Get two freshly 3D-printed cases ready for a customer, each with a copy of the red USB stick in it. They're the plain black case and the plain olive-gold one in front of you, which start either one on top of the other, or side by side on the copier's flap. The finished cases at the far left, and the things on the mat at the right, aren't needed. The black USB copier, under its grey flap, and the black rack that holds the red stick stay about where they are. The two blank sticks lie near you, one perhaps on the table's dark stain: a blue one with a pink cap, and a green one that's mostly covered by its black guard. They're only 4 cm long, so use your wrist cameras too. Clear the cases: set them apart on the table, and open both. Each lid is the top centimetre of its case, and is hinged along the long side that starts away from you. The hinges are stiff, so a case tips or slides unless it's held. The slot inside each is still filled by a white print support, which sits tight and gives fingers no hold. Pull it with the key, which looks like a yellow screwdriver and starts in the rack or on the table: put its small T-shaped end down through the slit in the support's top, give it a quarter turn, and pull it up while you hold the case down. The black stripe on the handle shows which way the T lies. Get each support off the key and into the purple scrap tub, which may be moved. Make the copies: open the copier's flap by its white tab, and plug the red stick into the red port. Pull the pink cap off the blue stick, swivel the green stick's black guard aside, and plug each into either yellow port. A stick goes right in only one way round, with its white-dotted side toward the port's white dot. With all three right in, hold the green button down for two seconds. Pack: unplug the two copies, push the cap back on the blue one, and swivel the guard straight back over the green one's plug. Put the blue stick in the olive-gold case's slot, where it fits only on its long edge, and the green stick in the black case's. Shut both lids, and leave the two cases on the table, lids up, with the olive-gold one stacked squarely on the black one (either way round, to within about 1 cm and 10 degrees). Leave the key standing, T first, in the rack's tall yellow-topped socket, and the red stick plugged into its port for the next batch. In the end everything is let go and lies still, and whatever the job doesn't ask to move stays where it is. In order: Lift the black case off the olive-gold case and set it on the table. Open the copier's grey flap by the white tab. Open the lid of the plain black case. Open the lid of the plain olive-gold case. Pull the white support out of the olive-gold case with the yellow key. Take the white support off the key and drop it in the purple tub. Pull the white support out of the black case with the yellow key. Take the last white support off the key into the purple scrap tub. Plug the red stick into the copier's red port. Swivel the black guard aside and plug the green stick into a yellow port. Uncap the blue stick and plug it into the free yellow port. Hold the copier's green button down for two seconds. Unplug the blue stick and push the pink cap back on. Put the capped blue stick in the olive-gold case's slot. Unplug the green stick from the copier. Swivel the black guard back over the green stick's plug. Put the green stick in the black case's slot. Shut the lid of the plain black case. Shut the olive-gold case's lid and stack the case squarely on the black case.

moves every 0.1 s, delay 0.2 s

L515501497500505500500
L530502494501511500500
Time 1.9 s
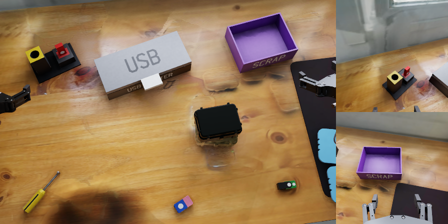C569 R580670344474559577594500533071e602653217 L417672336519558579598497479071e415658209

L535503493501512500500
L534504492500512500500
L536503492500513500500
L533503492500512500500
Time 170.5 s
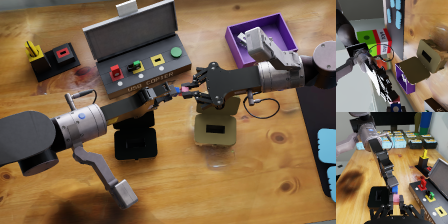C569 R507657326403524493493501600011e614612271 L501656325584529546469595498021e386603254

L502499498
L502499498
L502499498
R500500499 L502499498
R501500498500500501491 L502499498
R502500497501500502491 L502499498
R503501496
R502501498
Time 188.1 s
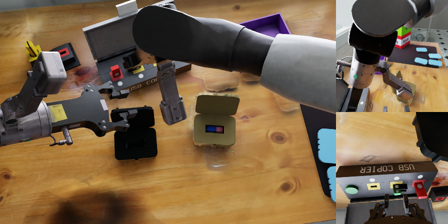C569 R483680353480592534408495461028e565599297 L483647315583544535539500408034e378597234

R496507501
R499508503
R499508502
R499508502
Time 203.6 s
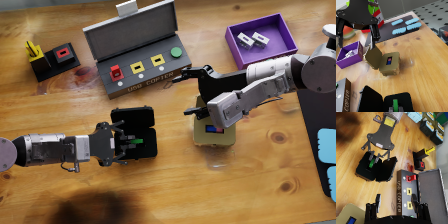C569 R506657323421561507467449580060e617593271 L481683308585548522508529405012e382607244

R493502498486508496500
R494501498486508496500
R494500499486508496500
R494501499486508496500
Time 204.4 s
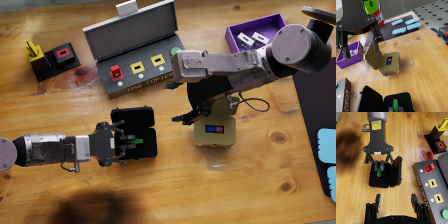C569 R502660321430571495487494599060e611593278 L481683308585548522508529405012e382607244

R497498501
R499498500
Re501504499
hold
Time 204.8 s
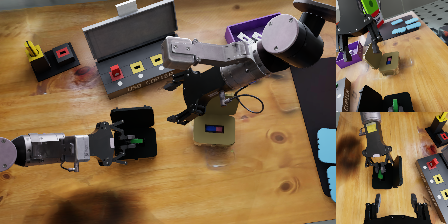C569 R501660321432573494491501600060e609593279 L481683308585548522508529405012e382607244

hold
hold
hold
L500501500499498505490
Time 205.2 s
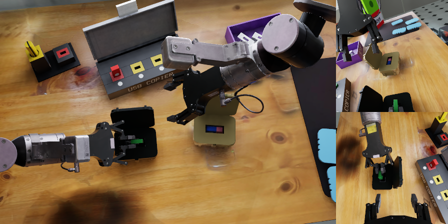C569 R501660321431573494491500600060e609594279 L481683308585548522508529405012e382607244

L500503500498497510490
L503500500499497510490
L503499501499497510490
L502499500499497511490
L503498501499497511490
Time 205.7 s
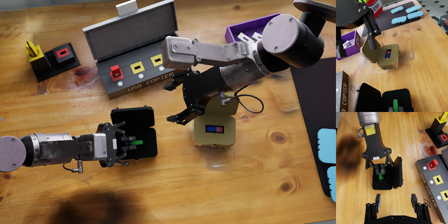C569 R501660321431573494491500600060e609594279 L481685308575562524508526404012e382606244

L504498500499497510490
L505499501499497510490
L504500500499498505490
L504499500
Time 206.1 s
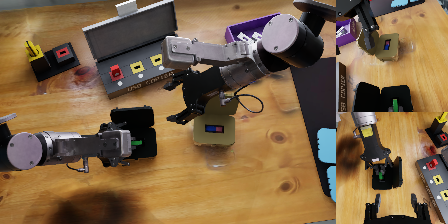C569 R501660321431573494491500600060e609594279 L481687308562574525509526404012e382605246

L501502500
L501503500
L501503500
L502503500
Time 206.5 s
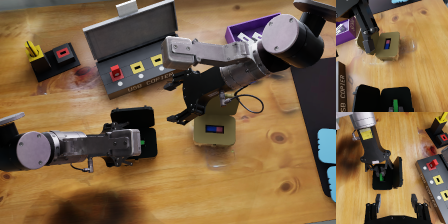C569 R501660321431573494491500600060e609594279 L482686309562574526509526404012e383605248

L501502499
L500502499
hold
hold
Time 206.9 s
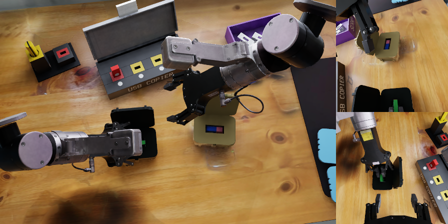C569 R501660321431573494491500600060e608594280 L482687309562574526509526404012e383605248

R489510498 L500501499500500500514
R479521497 L500501499500500500510
R484517495 L500500499500500500508
R485517495
R479522497
R484517495
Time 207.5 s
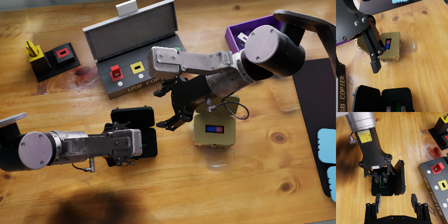C569 R494667320431573495492500600060e604597283 L482687309562574526509526404021e383605248

R495507497
hold
L498495497
L496490496
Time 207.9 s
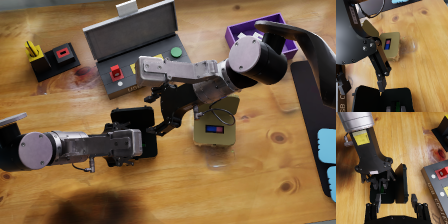C569 R490671319432573493491501600060e602599285 L482687309562574526509526404021e383605248

L496485497
L496483498
L491492488497501494540
L485502478494501490540
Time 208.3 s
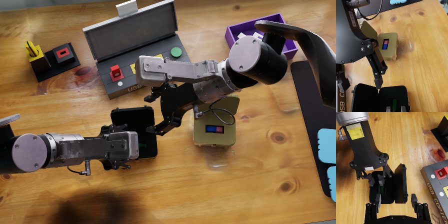C569 R490671319431573494491500600060e602599285 L481683306561575525509525404021e381603244

L482509478493500492537
L479511490492500490518
L476511501491500487507
L479510505494499493500
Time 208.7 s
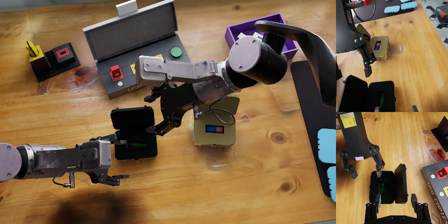C569 R490671319431573494491500600060e601599285 L475684298573566516508514401069e379602238

L486507510496500496500
L492503513497501495500
L491504516498500496500
L494502513498500496500
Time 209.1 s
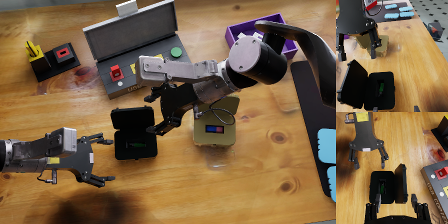C569 R490671319431573494491500600060e601599285 L468688301579561510509505401070e379603239

L495502511498500497500
L496501509
L496500509500500498500e502507502
L497500508499500497500e502507502
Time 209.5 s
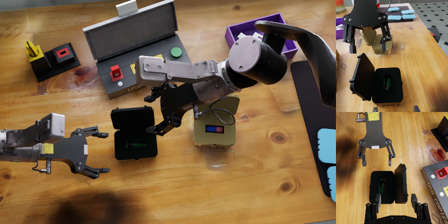C569 R490671319431573494491500600060e601599285 L466689305581558508509502400070e381605242

L497501508499499497500
L497500507
L499499505
L501498503
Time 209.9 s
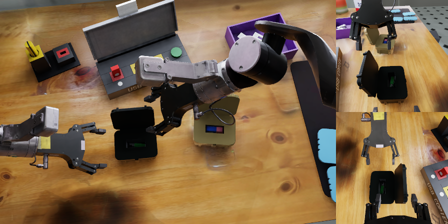C569 R490671319431573494491500600060e601599285 L464690307583556507509500400070e381607243

L501498503
L501498503
L501498502
L501498502
L501498502
L501498502
L501498502
L501498503
L501498502
hold
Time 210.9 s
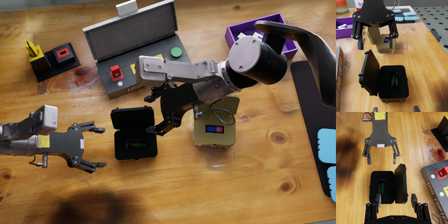C569 R490671319431573494491500600060e601599285 L464689307583555508509500400070e382607243

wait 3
L507504502
L513507502499500499500
L511507501
L508507501
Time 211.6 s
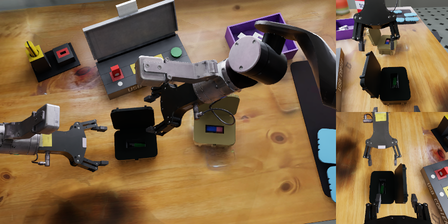C569 R490671319431573494491500600060e601599285 L467690308584554507509500400070e382608244

L508508501
L507507499
L505506499
L505506500
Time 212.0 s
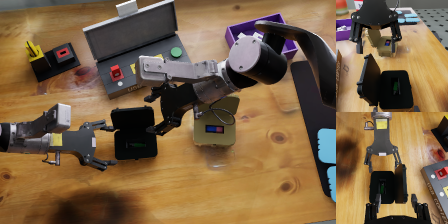C569 R490671319431573494491500600060e601599285 L471692309584554507509500400070e384610247

L505506500
L505506499
L503505499
L502504499
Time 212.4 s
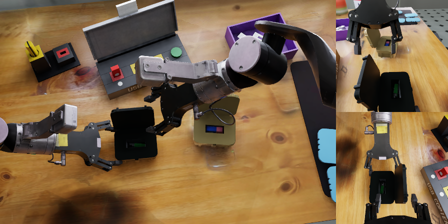C569 R490671319431573494491500600060e601599285 L473693309584554507509500400070e384611248

L502505500
L502504499500500501477
L501503499500500501477
L500502499500500501485
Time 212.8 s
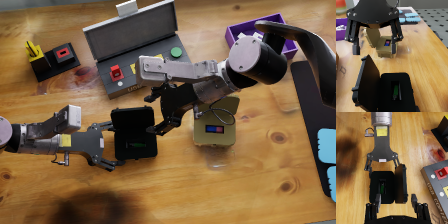C569 R490671319431573494491500600060e601599285 L474694309584554508509500400062e385612249

L500502499500500500486
L500502499500500500486
L499502499
L499502499
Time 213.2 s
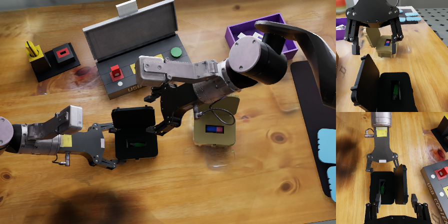C569 R490671319431573494491500600060e601600285 L474694309584554508509500400062e385612249

L499502499
L499502499
L500502499
L500502499
L500502499
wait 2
R490511500
R480522499
R483520496
R494505489
R501493483
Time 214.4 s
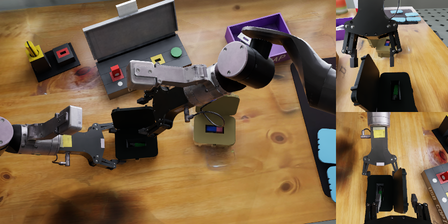C569 R485677319431573494491500600060e598602286 L474694309584554508509500400062e385612249

R502492478
R502494477
R502498476e511507491
R502502475e511510491
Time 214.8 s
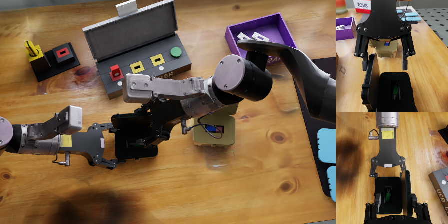C569 R485675312432573495492500600060e600603285 L474694309584554508509500400062e385612249

R501508476
R502511476
R502508484
R502510488
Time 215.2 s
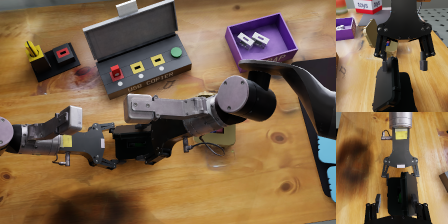C569 R485677304431572495492499600060e603605283 L474694309584554508509500400062e385612249

R501512490
R502514489
R502509493
R502507495
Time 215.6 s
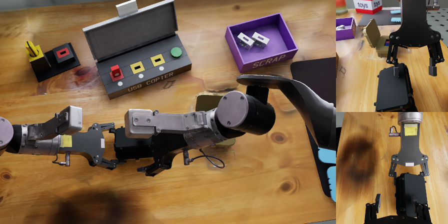C569 R486681300431572494491500600060e604607282 L474694309584554508509500400062e385612249

R501508496
R501509496
R501509496
R501509496
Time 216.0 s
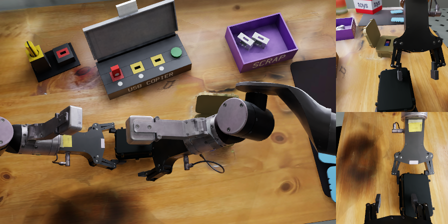C569 R486683299431572494491500600060e604609282 L474694309584554508509500400062e385612249

R502509496
R502506497
R502505498
R502504498
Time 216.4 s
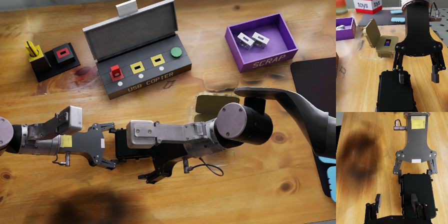C569 R486685298431572494491499600060e604609281 L474694309584554508509500400062e385612249

R502504498
R502504498
R503504498
R503504498
R502504498
R508492498 L499501499500500501514
R513479499 L499501499500500501510
R523482499500502502511 L500501499499500500507
R531493497500503505511
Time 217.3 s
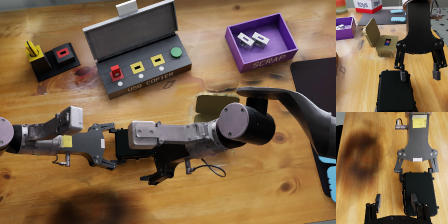C569 R488682297432573493491501600060e607608279 L474695308583555508509500400069e385612249

R534503493499503503507
R534502496499503503500 L488491499
R535499499499503504500e526499466 L476483498
R536500501500503503500e523499467 L472480501
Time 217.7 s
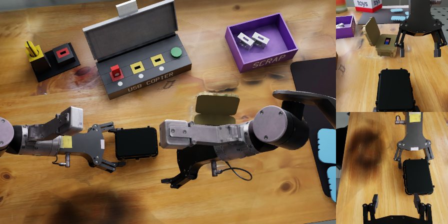C569 R500680296427568496494500600070e617605269 L473695307583555506509498400070e384611248

R534500504500503504500 L492474508502501502490
R534500509499503504500 L509469513501503504490
R534501511499504503500 L516467515502504503494
R533503514500504503500 L522473516502503503500
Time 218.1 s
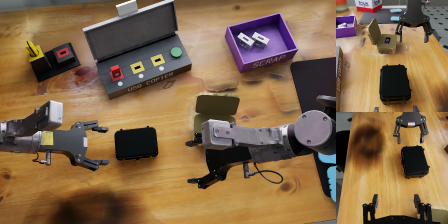C569 R514679297423563498498500600070e625604258 L467686309581558505508498400062e383607246

R533505516500503503500 L528478516501503504500
R531507516499503502500 L529480515501504503500
R529509518499503502500 L531484515501504503500e512505521
R528511520500503503500 L533489514501503504500e515507523
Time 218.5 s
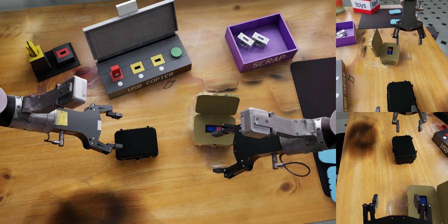C569 R527680303420560501502500600070e628602252 L477678315578562502503499400061e385606252

R527512520500503502500 L532491512501503503500
R525514519499502502500 L532493512501503503500
R523516521499502503500 L533492514501503503500
R522517521499503502500 L532492513501503502500
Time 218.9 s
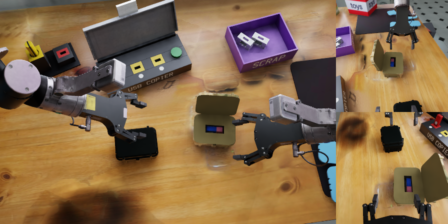C569 R538684311417556504504500600070e628603252 L490676319574567499499499400061e392608262

R513511511e497509502 L533492513501502502500
R504504502e500506498 L533493512501501502500
L531492510501502502500
L519494507
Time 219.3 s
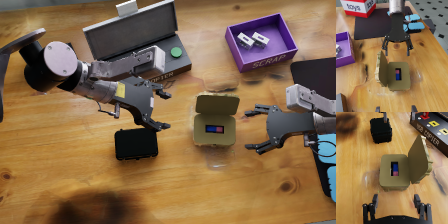C569 R543689316416555505507501600070e626606254 L503674323572570497496499400061e400608271

L516493506e511505508
L516494506501500501500e512505508
L517495504
L513496504500501500500
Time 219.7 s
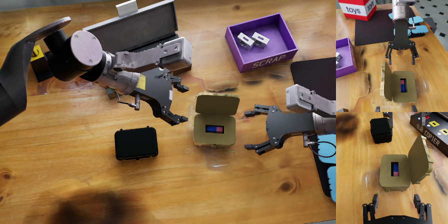C569 R543689316416555505507501600070e626606254 L510673326570571496495499400061e406609276

L509496505
L508495504501501501500
L508495503
L508495503
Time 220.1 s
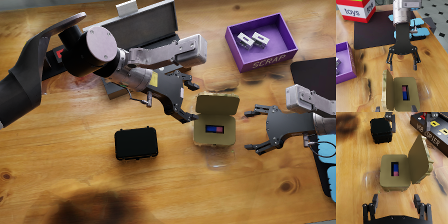C569 R543689316416555505507501600070e626606254 L514672327569572495494499400061e410610278

L507496503
L506496504
L503496503
L501496503
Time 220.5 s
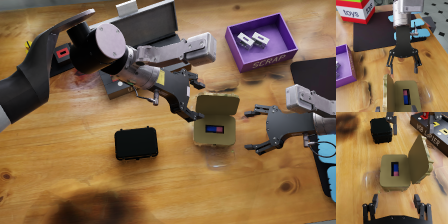C569 R543689316416555505507501600070e626606254 L517672327569572495493500400061e412609280

L501497502
L501497502
L501497502
L501497502
L501497502
L500497501
L500498501
hold
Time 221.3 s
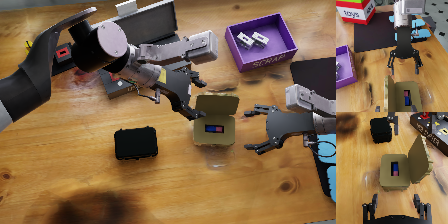C569 R543689316416555505507501600070e626606254 L518671328569572495493500400061e412609280

hold
R492504501
R485508501
R487507500
R490506499
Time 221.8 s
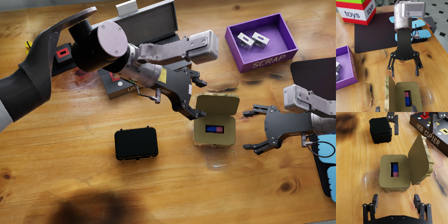C569 R541690317416555506507501600070e626607255 L518671328569572496493500400061e412609280

R491507500
R492506500
R494505500
R494505500
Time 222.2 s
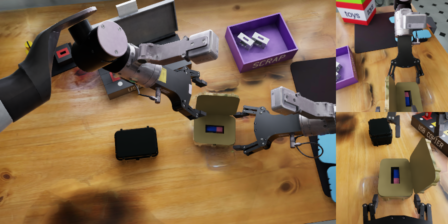C569 R537692317416554505507501600070e624609257 L518671328569572496493500400061e412609280

R494505500
R494505500
R495505500
R496504500
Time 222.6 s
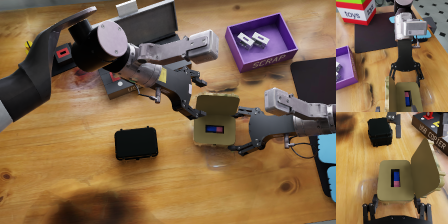C569 R535693317416555505507501600070e623610259 L518671328569572496493500400061e412609280

R498503500500499500478
R499502500501499500478
R499501500501500500485
R500501500500500500486
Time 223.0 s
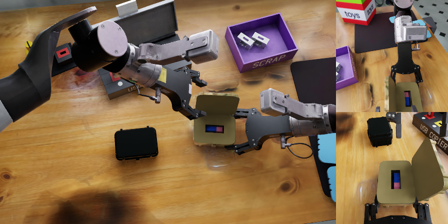C569 R534694317416554505506501600062e623611260 L518671328569572496493500400061e412609280

R500501499499500500486
R500501499500500500486
hold
hold
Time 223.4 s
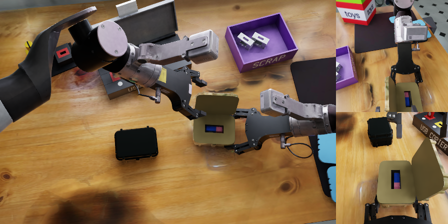C569 R533694317416554505506500600062e623611260 L518671328569572496493500400061e413610280

L510511499
L520523498500499501500
L517521495
L506507487
L500496483
L500494477
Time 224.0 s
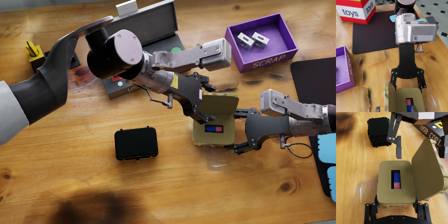C569 R533694317416554505506500600062e623611260 L523676327569573497495500400061e415612281

L500496475
L500501474
L500505474
L500510474e491513490
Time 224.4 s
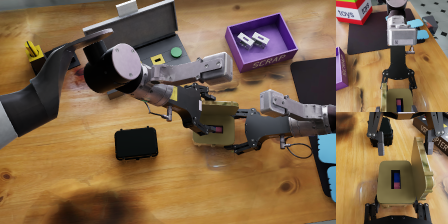C569 R533694317416554505506500600062e623611260 L522674318569573498495501400061e411613278

L499513475e493515489
L500510484
L500511488
L500513490
